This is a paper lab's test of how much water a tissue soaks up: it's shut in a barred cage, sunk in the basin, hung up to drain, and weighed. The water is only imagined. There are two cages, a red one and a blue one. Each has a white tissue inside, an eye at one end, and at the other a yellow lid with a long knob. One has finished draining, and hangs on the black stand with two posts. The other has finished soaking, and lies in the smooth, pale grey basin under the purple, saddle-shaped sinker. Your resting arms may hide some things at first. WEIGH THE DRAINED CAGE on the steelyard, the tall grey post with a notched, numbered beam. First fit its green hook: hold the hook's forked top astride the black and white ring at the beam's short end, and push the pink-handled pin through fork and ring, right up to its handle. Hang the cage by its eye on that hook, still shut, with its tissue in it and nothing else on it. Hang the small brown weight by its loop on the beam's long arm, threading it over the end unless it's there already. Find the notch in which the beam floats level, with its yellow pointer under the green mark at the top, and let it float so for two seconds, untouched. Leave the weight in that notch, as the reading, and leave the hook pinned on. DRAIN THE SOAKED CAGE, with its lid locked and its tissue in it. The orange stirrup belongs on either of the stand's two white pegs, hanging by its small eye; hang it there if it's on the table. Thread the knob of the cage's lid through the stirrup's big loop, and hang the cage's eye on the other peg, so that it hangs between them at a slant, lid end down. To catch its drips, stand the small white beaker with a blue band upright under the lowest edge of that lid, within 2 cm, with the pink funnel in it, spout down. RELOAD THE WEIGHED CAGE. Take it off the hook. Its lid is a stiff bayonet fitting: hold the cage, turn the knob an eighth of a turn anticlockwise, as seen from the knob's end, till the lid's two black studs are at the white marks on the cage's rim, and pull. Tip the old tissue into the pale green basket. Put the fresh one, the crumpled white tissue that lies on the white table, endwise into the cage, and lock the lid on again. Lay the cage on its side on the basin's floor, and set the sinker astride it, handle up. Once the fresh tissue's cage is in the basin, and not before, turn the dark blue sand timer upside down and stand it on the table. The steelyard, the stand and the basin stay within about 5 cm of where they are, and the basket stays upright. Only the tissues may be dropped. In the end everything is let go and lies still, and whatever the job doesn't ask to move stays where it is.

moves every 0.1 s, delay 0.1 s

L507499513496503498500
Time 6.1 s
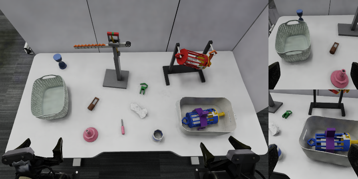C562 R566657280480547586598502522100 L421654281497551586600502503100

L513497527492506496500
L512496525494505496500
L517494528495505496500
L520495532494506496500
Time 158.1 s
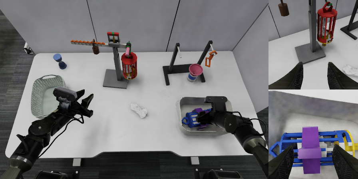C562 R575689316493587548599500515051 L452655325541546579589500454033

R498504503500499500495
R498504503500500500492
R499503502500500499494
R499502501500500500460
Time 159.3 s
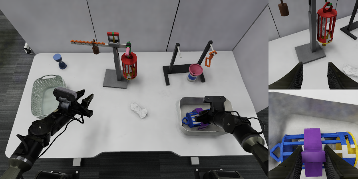C562 R574690317493587549599499515028 L452655325541546579589500454033

R500491500
R500481500
R500465500
R500451501
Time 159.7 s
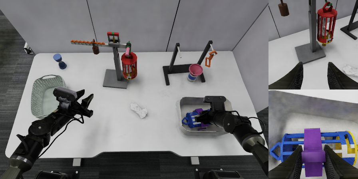C562 R574688316494589546599499515028 L452655325541546579589500454033

R500436504
R500428505503500501490
R507434521503500499490
R513443535503499498490
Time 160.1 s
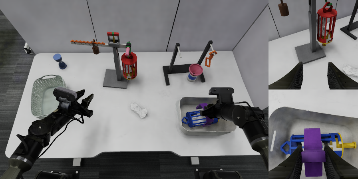C562 R574669319493588547599499516028 L452655325541546579589500454033

R518459542503499497490
R521471541503499497490
R520478539502499497490
R513483526502499498490
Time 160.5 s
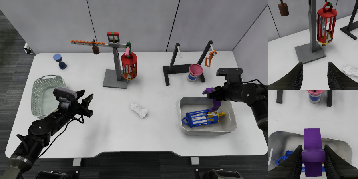C562 R581660334496588548599495516028 L452655325541546579589500454033

R514483526503499498490
R518483529503499498490
R523481536503499497490
R516483526503499498490
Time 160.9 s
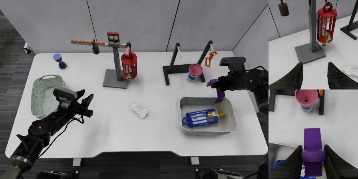C562 R586659342499588548598493516028 L452655325541546579589500454033

R517486525503499499490
R521489527503498499490
R526490532503498498490
R524502527503499500490
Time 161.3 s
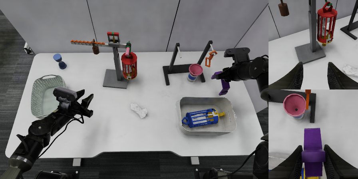C562 R594660352500588548598490518028 L452655325541546579589500454033

R522513520503500502490
R519519515503500503490
R514523508504501504490
R509528501503501506490
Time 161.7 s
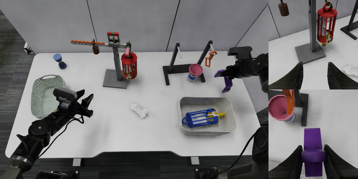C562 R600668355498588547598493518028 L452655325541546579589500454033

R507531496503501506490
R505517499504501504490
R504515501504501503490
R504515503504501503490
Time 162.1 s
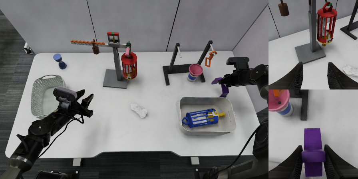C562 R601681353493588546599499517028 L452655325541546579589500454033

R504516503504501502490
R503512503504501502490
R503508504504501501490
R503504505504501501490
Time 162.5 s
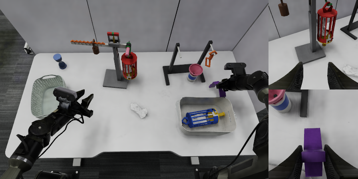C562 R601688352491588546599501517028 L452655325541546579589500454033

R503503505504501500490
R503502505503501500490
R503501505503501500490
R502499505503501500490
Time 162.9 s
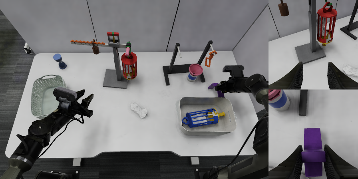C562 R601691352491588546599501517028 L452655325541546579589500454033

R502498505503501500490
R502500505503501501490
R501501504
R501500503
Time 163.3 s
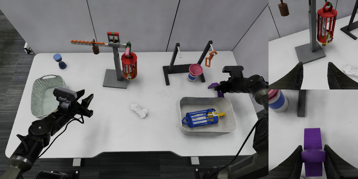C562 R601692353492587549599500517028 L452655325541546579589500454033

hold
hold
hold
R501500501501501501526
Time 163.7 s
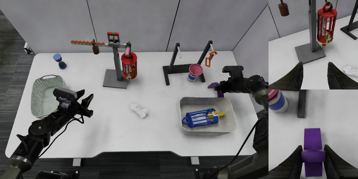C562 R601692353492587549599500517028 L452655325541546579589500454033

R500500501500501501526
R500500500500500500521
R500497500
R500496500
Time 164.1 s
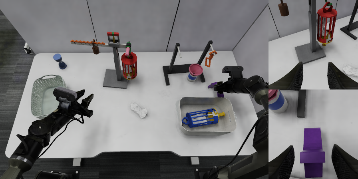C562 R601693353491587549599501516053 L452655325541546578589500454033

R500497500
R500497500
R500485492500499499500
R501474484500497499500
R491468472497490497500
R482470464494484494500
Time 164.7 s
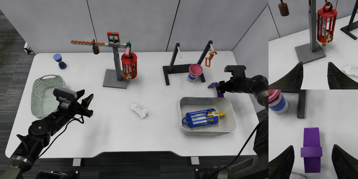C562 R601684349491587549598499520053 L452655325541546578589500454033

R476475461493480493500
R473479462492478492500
R479487473494483494500
R480490475494483494500
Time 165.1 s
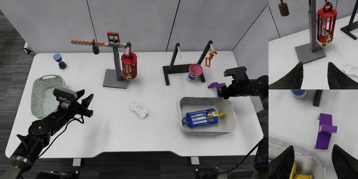C562 R595677338488590541592494539053 L452655325541546578589500454033

R480492474494481493500
R478495473493477492505
R479499474493476491505
R481504478493476491506
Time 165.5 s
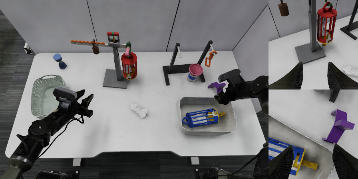C562 R589675332487593534582490556057 L452655325541546578589500454033

R483508481493476491500
R484510483493476492506
R485512484493476492500
R486513485493476492506
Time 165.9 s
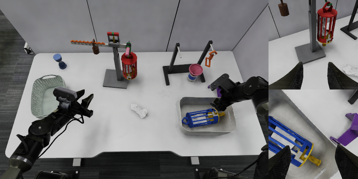C562 R584678328488596526564487576064 L452655325541546578589500454033

R486515485493476491500
R486516485492475491506
R487517485492476491505
R487517485492476492506
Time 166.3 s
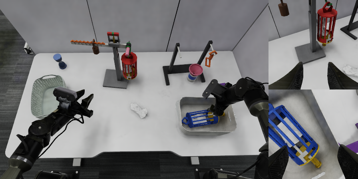C562 R580681324491598519542486590072 L452655325541546578589500454033

R488518484492476492505
R488518484491476492506
R488517485492476491505
R492513488493483494500
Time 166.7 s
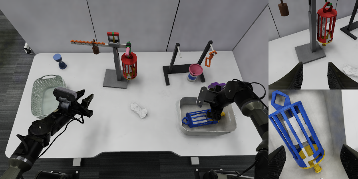C562 R576686321496599511516490598079 L452655325541546578589500454033

R493512489494485494505
R494511490494486495500
R493511490494486494500
R495509491495489495500
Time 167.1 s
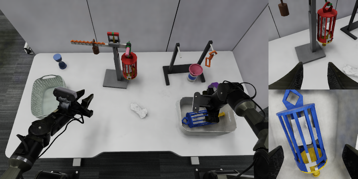C562 R574688319500600507501493600084 L452655325541546578589500454033

R496509491495490496500
R496509491495489496500
R496509491495488496500
R496509491495488495500
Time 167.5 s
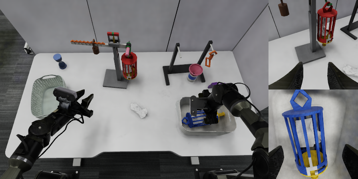C562 R572690317503600505490496599084 L452655325541546578589500454033

R497508493496492496500
R499506495497495497500
R500504496497497498500
R500504496497498499500
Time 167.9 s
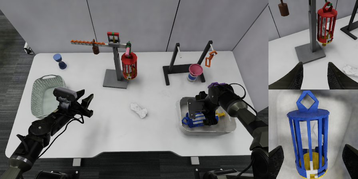C562 R571691316504600504486497599084 L452655325541546578589500454033

R500504496497498499500
R500503497498498499500
R500502497
R500502497
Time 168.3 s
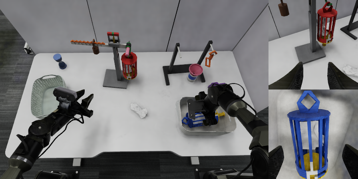C562 R571692316505600503485498599084 L452655325541546578589500454033

R501501497
R501501498
hold
hold
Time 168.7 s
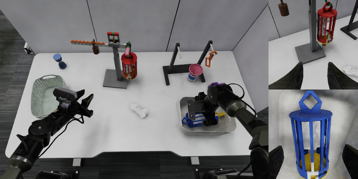C562 R571692315505600502484499599084 L452655325541546578589500454033

hold
R501511500
R501521500499500499500
R501519501
R500518505
R500516506503501500500
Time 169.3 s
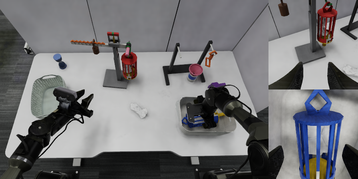C562 R572699313507600498483503598084 L452655325541546578589500454033

R500516506503501500500
R500513505503501500500
R500510505503501500500
R500509505503501501500
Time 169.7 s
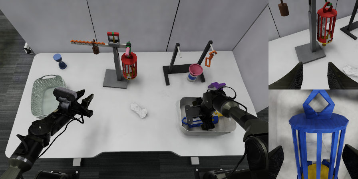C562 R572703313507600498482503598084 L452655325541546578589500454033

R500509505
R500509505
R500509504
R500507502
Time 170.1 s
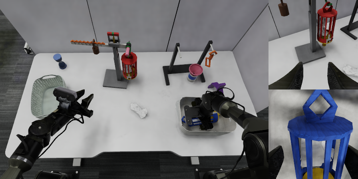C562 R572705315506600501482500598084 L452655325541546578589500454033

R501505501
R501504499
R501504499
R501502501
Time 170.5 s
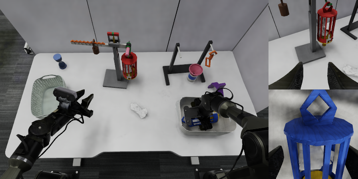C562 R572707314506600500482501598084 L452655325541546578589500454033

R501501503
R501501503
R501501502501501500460
R500500502501501500460
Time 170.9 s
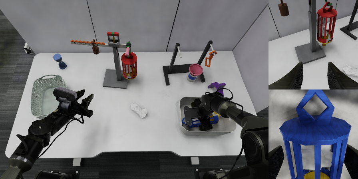C562 R572707314506600501482501598071 L452655325541546578589500454033

R500500501500501500460
R500500500500500500460
R500500500500500500460
hold
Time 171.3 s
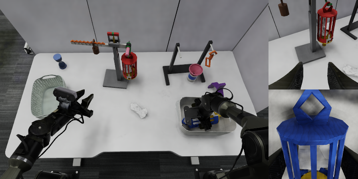C562 R572707314506600500483501599071 L452655325541546578589500454033

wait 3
R500490500
R500481500
R500462501503500500490
R500445503506500501490
R499433505510500501490
R498428506513499502490
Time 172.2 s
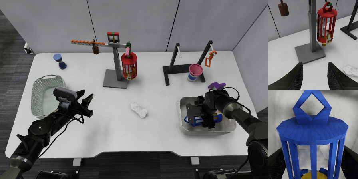C562 R573691315507600507484495599071 L452655325541546578589500454033

R496436511517499504490
R494446517521499506490
R493455521523499507490
R493459525525499507490
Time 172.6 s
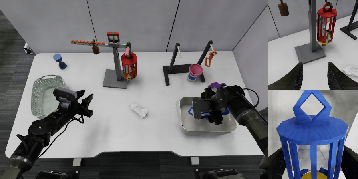C562 R572678318503597522484479596071 L452655325541546578589500454033

R493459529527499508490
R493459530528499508490
R492463530528499508490
R491466529527499507490
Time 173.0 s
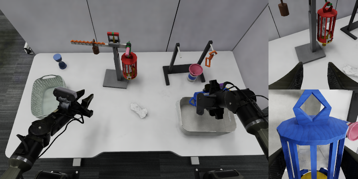C562 R571667328495586550486450585071 L452655325541546578589500454033

R489470529527499507490
R488473530528500507490
R486478531529500507490
R483482532529500507490
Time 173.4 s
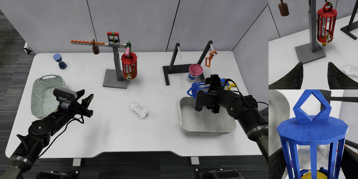C562 R568664336491573568490431572071 L452655325541546578589500454033

R478488534529499507490
R475495536529499506490
R474503535527500507490
R475507534527500506490
